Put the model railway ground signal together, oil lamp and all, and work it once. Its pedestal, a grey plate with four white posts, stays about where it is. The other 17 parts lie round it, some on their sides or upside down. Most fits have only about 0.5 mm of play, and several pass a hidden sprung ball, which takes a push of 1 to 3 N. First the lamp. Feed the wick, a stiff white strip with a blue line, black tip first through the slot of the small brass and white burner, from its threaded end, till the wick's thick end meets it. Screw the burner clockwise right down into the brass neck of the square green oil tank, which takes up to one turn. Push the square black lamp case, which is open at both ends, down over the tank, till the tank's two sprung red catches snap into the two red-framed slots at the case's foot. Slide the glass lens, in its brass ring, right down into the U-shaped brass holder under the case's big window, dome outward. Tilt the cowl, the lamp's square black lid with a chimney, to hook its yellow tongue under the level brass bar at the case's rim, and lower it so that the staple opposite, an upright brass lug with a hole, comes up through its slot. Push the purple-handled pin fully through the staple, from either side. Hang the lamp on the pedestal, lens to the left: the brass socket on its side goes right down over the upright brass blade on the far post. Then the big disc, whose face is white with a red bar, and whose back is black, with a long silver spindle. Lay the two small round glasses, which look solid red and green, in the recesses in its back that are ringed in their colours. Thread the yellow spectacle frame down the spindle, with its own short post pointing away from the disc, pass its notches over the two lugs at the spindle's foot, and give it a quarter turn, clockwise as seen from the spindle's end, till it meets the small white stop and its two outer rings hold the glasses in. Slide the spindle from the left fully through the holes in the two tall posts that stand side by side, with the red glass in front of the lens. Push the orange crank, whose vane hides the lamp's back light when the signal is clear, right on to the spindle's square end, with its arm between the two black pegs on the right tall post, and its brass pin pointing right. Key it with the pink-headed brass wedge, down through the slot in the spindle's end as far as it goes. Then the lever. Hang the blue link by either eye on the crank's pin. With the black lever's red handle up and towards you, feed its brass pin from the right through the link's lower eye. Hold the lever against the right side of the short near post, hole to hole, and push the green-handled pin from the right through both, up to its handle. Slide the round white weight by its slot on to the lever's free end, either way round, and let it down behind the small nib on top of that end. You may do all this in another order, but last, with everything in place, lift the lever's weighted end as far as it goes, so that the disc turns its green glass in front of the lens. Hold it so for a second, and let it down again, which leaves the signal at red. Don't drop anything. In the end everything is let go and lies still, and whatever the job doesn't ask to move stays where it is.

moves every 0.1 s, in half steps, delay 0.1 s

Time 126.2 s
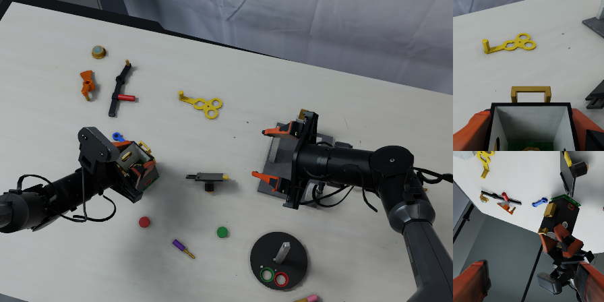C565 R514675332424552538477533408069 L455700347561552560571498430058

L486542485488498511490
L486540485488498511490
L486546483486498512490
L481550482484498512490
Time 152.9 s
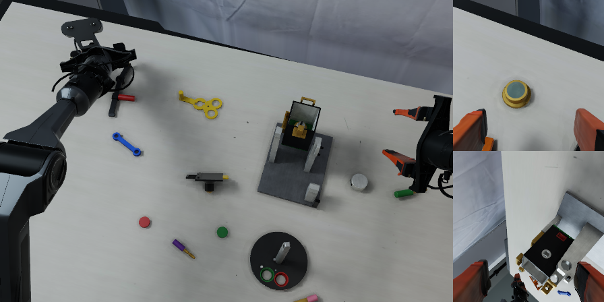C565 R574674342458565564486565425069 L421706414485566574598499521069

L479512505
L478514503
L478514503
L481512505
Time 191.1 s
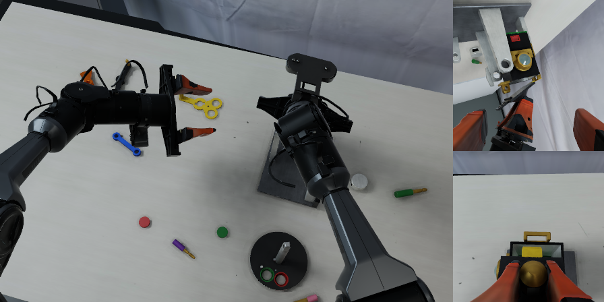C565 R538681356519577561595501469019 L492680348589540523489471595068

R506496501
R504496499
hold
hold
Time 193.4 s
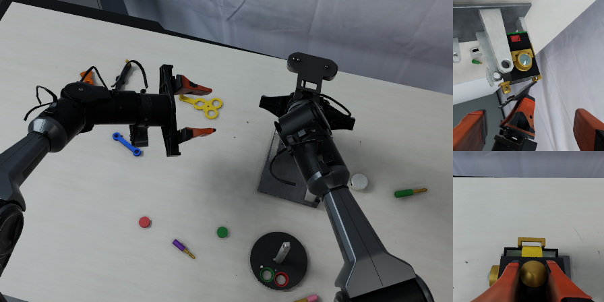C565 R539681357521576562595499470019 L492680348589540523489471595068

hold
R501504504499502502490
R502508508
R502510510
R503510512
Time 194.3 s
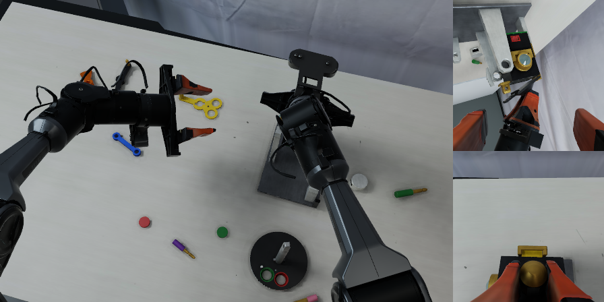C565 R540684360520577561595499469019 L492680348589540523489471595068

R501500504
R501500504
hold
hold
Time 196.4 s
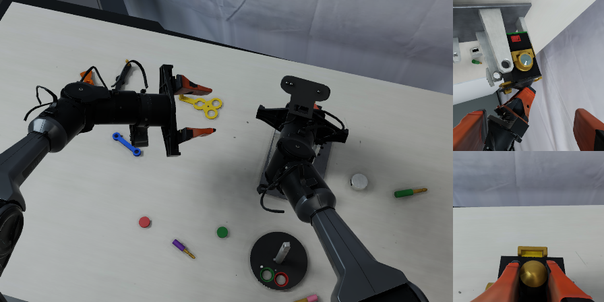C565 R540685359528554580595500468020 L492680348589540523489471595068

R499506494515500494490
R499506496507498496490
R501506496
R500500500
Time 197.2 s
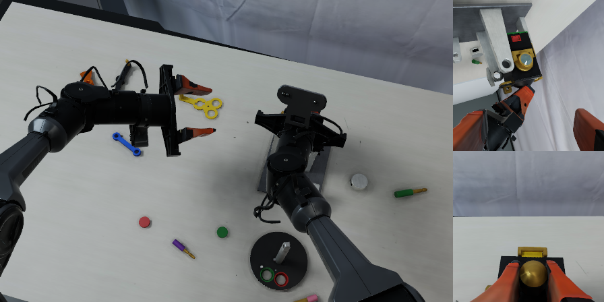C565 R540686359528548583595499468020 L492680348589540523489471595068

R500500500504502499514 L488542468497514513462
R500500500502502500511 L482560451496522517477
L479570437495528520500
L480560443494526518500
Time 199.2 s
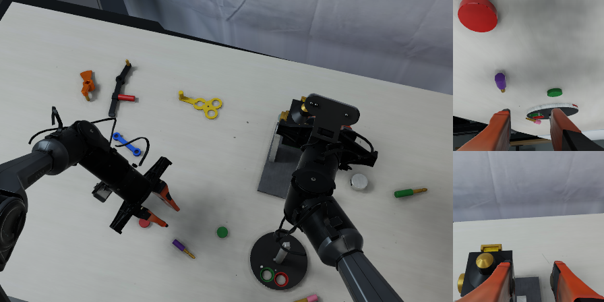C565 R554670344537549579591499459032 L466713306560571462557496582031

R560476477496510501500 L490518465490512502500
R564476476496510501500 L495508481492506500500
R576470473496510501500 L499506486494504499500
R556478478496508501500 L499504486494502499500
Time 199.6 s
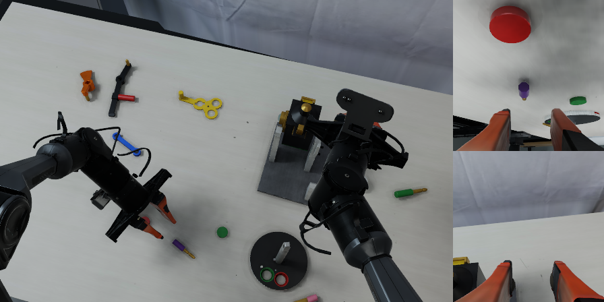C565 R565665341541550576588498453032 L465714304558571460559498581031

R556478476497506503500 L497504486494502499500
R559474471499506502500 L497504488494502499500
R567468469499508502500 L498502492
R550474476
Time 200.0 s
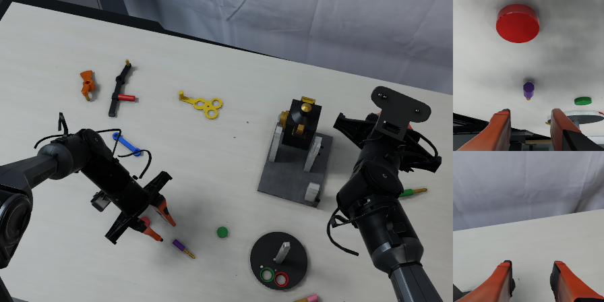C565 R574661338545551573586498449032 L465715303558569457560500580031

R538478478500502502500
R532478480500502502500
R530478480
R525482484500502502500
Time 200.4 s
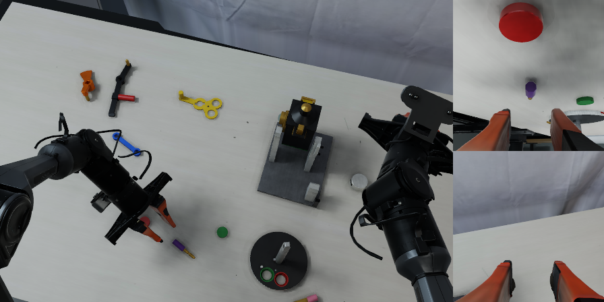C565 R581658335547552571584498446032 L465715302558569457560500580031

R519484485
R514486488
R512484491
R510486491502500501500
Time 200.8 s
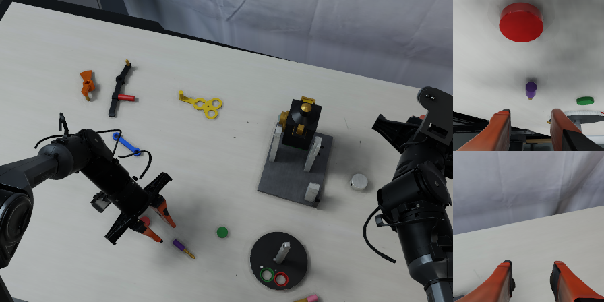C565 R585657333548552571584497445032 L465715302558569457560500580031

R510486491
R510486491
R506486492
R499490496
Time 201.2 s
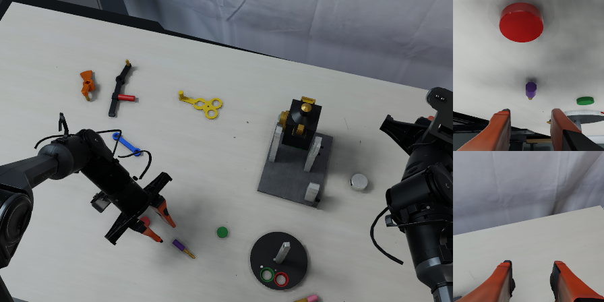C565 R587656332548552570583497444032 L465715302558569457560500580031

R495492497
R496492499
R496492499
R496492499
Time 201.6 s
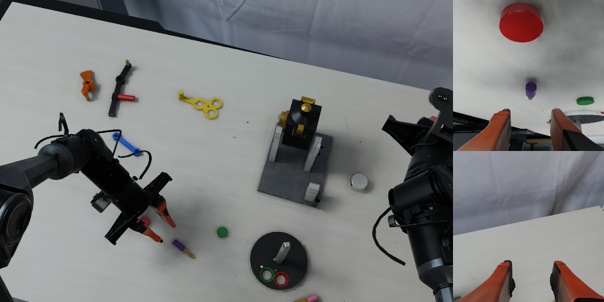C565 R587655332548552571583498445032 L465715302558569457560500580031

R496494499
hold
hold
hold
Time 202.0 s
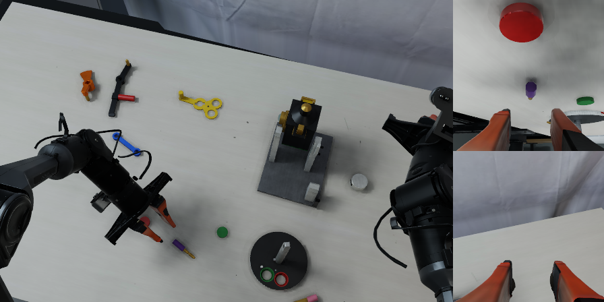C565 R587655332547552571584499445032 L465715302558569457560500580031

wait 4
L513514493
L523526486502500501500
L524526490
L524526496
L522524499
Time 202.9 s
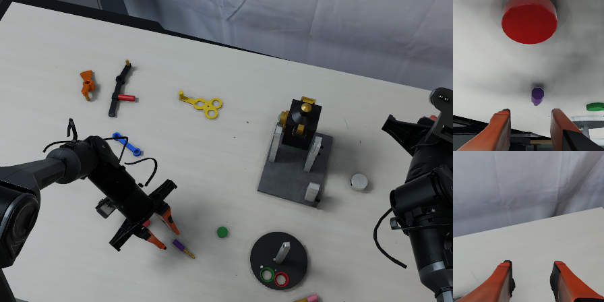C565 R587655332547552571584499445032 L467718299556569455561501579031

L520522499
L518520500
L515512503
L513512503
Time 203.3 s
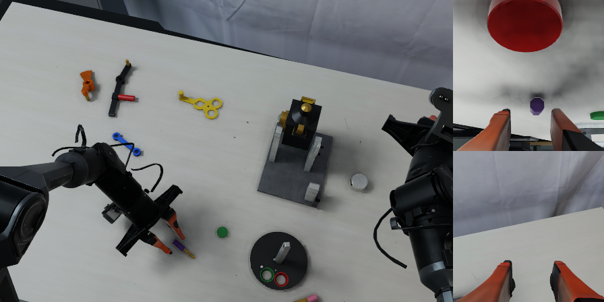C565 R587655332547552571584499445032 L470721298557569456561501579031

L513512503
L515516501
L511512503
L510510506
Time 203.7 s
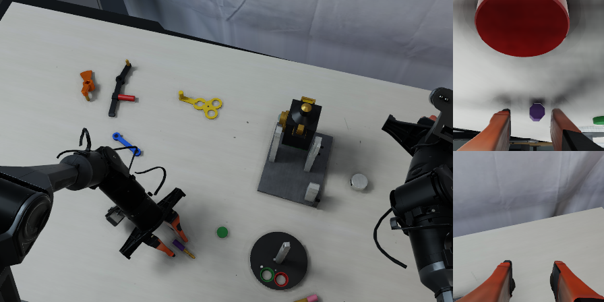C565 R587655332547552571584499445032 L471723297557569456561501579031

L510508506
L510506506
L508504506
L506504507
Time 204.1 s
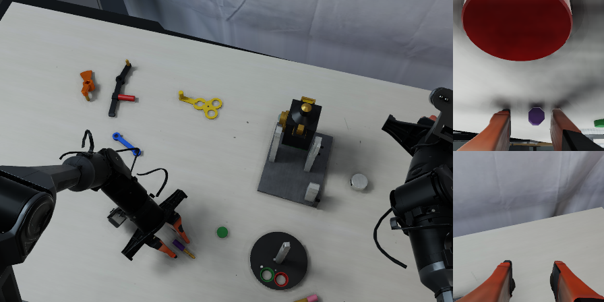C565 R587655332547552571584499445032 L471723297557569456561501579031

L504504507
L504504507
L504504507
L501504506
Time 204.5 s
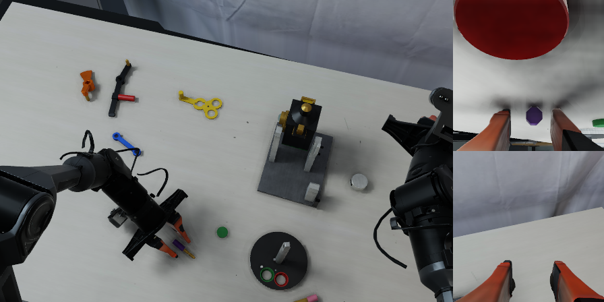C565 R587655332547552571584499445032 L472723297557569457560500580031

L501504504
L499504504
L499504502502500501469
L499504502502500501469
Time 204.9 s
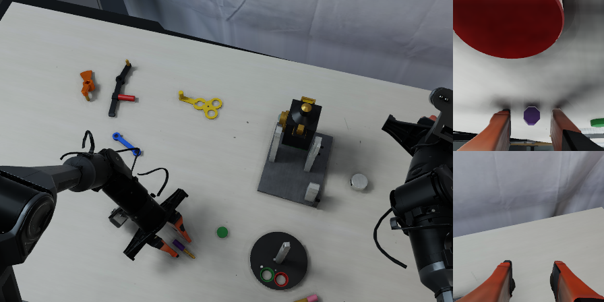C565 R587655332547552571584499445032 L472723297558569457560500580016

L499502502502500500484
L499502502500500500491
L499502502500500500491
L498502500500500500491
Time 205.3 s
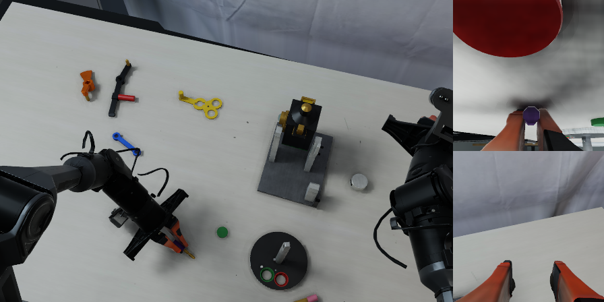C565 R587655332547552571584499445032 L472723297558569457560499580010

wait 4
R499518506505494503500 L500488500
R501534512508488508500 L500474502
R496554517512480516500 L503458503
R490564519515474519500 L503442505504500499491
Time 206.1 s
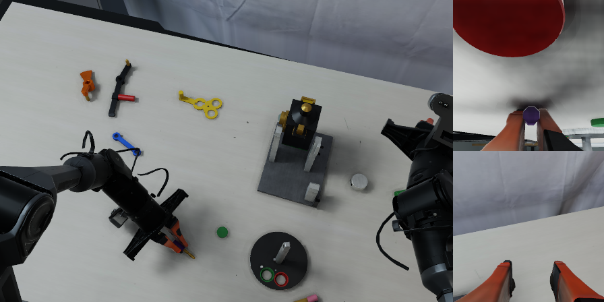C565 R587661333539552576587506452032 L472722298557571458559500580010

R481570513518470524500 L519426518508500492491
R472570505517468529500 L531416527509500487491
R466562496516470531500 L545418541514500482491
R465554490513472530500 L553424547516498480491
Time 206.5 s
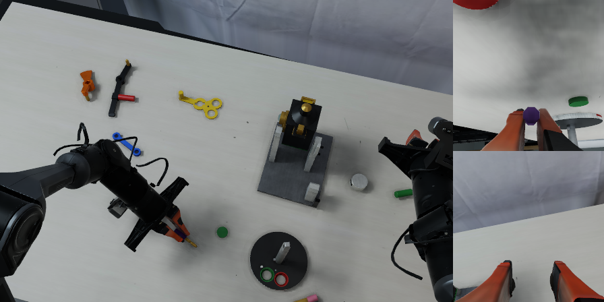C565 R583671333520549585591522466032 L475715303560572464558493581010

R469542489510480524500 L551436539516498480491
R470536485510482524500 L554440543516498480491
R469534481509482527500 L558442552520496479491
R471532480509484527500 L556444552522496478491
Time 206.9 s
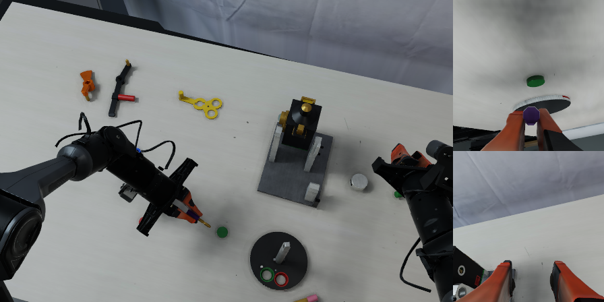C565 R578677330504545589590537478032 L483710312567570473554480582010

R468528477509484529500 L559448556522496478491
R465528474509484529500 L561450557521496476491
R467526473507486529500 L556454552520496479491
R466522471507486529500 L556452554522496478491
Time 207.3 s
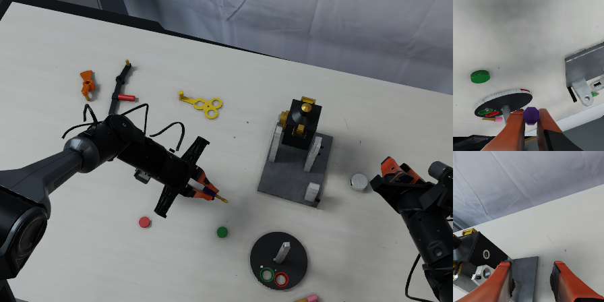C565 R572680325490539591584552487032 L491706322574566484548465581010

R463516468508486531500 L559448556522496478490
R466514469507486529500 L556448552522496478490
R465510467508486531500 L556446554522494478491
R467506465508488531500 L557442556522494478491
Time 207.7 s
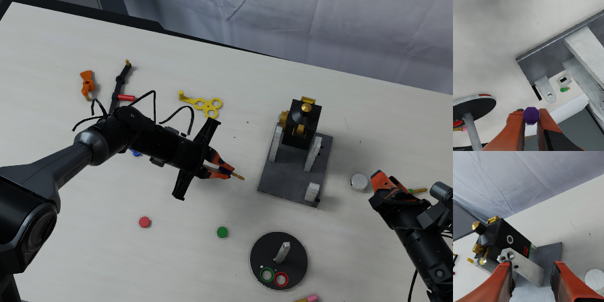C565 R566680319477531592574567496032 L500702334580559497539451578010

R467504467507488529500 L554442553522494478491
R479504480503492520500 L556440552522494478491
R487506491500496510500 L557440548522494478491
R495508497498498507500 L554442543520494481490
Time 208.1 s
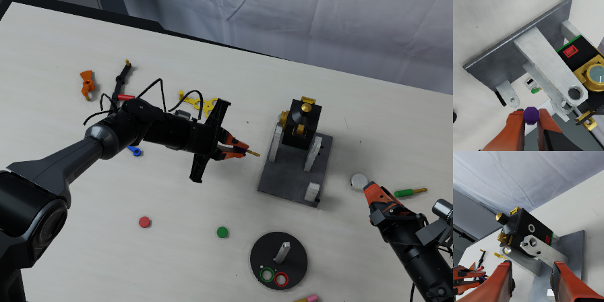C565 R563679315471526592568574501032 L509698344585552509530439574010

R498510499 L542448527515498484490
R498508500 L540454519513500487491
R498508500 L540458513511500487490
R498508500 L539460509509500487491
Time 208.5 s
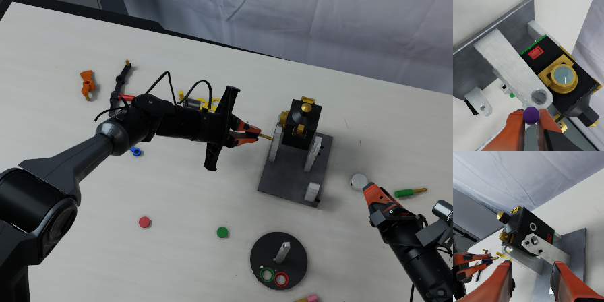C565 R563680315470526592567575501032 L514696348586548515525434571010

R500504500 L536462506509500487491
L532462505508502490490
L528462504508502490491
L527462502508502490490
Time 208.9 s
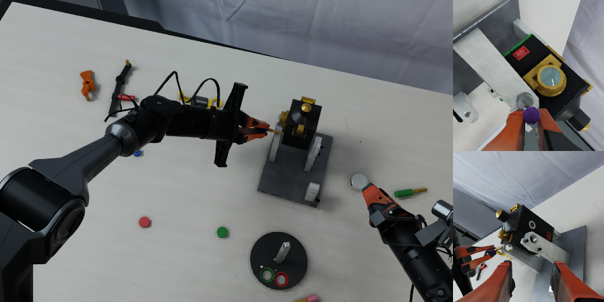C565 R562680315470526592566575500032 L517696350587546517523432569010

L527462502508502490490
L527462502508504490491
L522462499506504490490
L517464496504504491491
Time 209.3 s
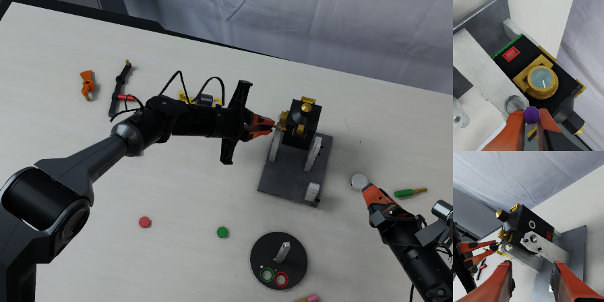C565 R562680315470526592566575500032 L519695352587545520521430568010

L513466493502506491491
L513466493502506493490
L512466491504506493490
L512466491502506493490
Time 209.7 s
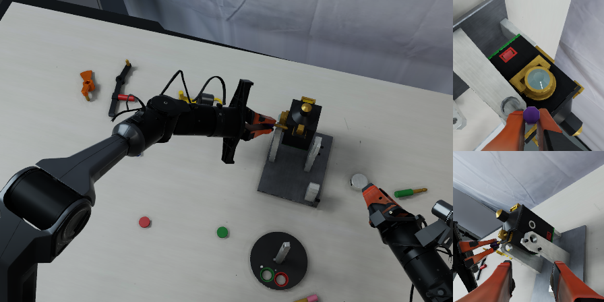C565 R562680315470526592566575500032 L520695352587544520520430568010

L510470491502506493491
L508474492502504493491
L504482493
L503486495
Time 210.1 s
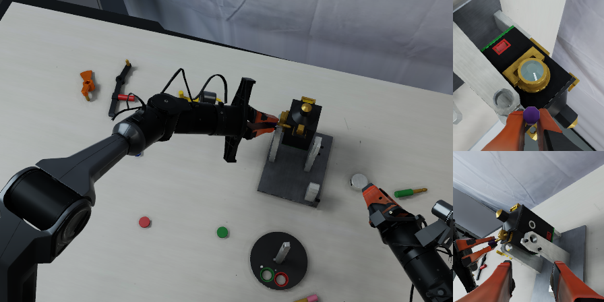C565 R562680315470526592566575500032 L521692352589542519519429567010

L501494496
hold
hold
hold
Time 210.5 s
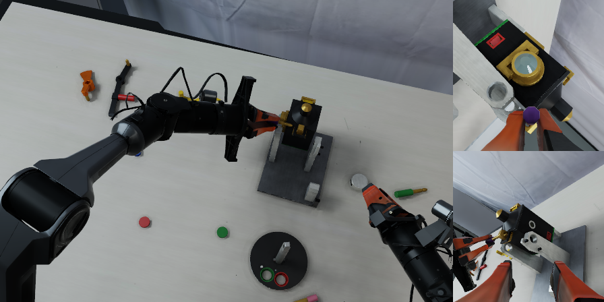C565 R562680315470526592566575500032 L522691351589541519519428566010

hold
hold
L500504500500498502490
hold
L504502501
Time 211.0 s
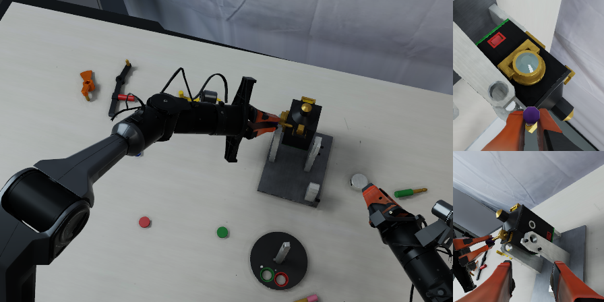C565 R562680315470526592566575500032 L522691351589541518520428566010

L507502502
L509502504
L509502504
L506500507
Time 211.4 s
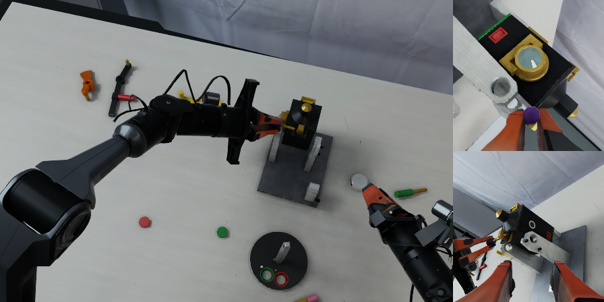C565 R562680315470526592566575500032 L523691350589541518520428566010

L504500509
L502500510
L502500510
L500502510
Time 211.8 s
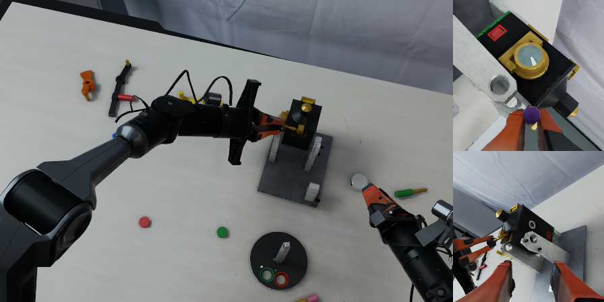C565 R562680315470526592566575500032 L524691350589541518520428566010

L500502510
L499504506
L499504504
L500506502
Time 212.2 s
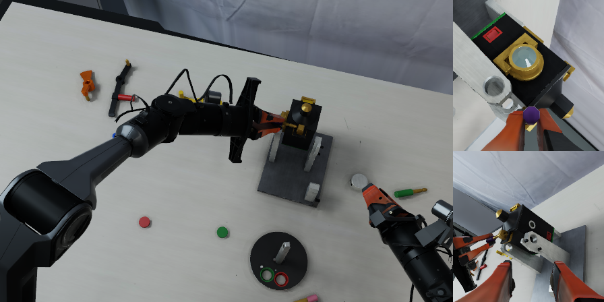C565 R562680315470526592566575500032 L524691351589541520519427566010

L500506500
L500504500
hold
hold
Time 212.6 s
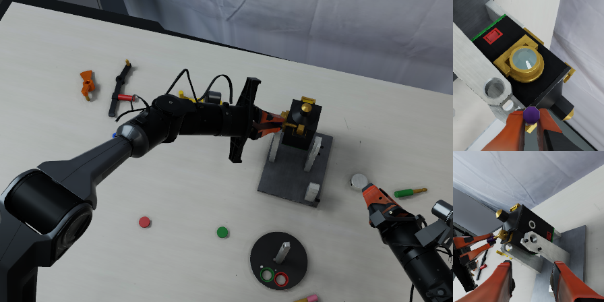C565 R562680315470526592566575500032 L524691351589541520519428566010

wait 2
L505502497500496500490
L511502493
L512504491500494500490
L510502489
L513502485
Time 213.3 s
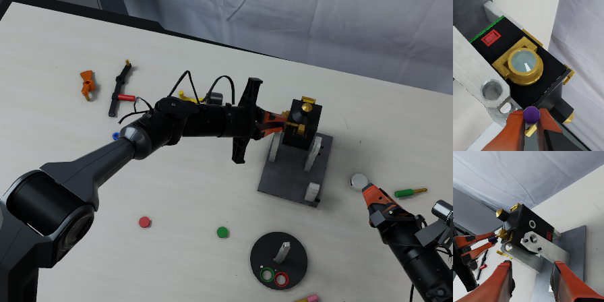C565 R562680315470526592566575500032 L525691351588541523516428567010

L500500500
L500500500500500500490
hold
hold
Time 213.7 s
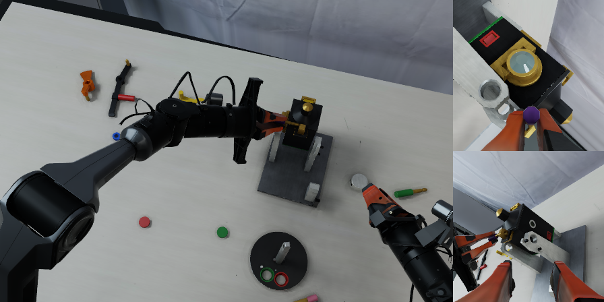C565 R562680315470526592566575500032 L525691351588541524516428567010

L496500499
L490500500
L485500497
L484500492499502502490
L481500490
L485500489
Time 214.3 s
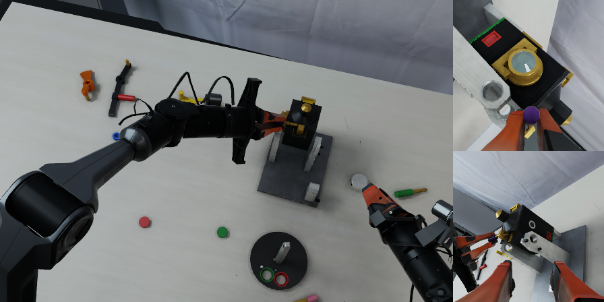C565 R562680315470526592566575500032 L524691351588542524516428567010

L488500493
L490500494
L492498494
L492498494
L492498494
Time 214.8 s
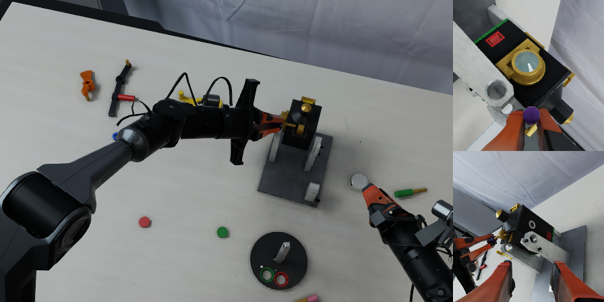C565 R562680315470526592566575500032 L523691350588542524516428568010

L495498495
L497498497
hold
L500496500
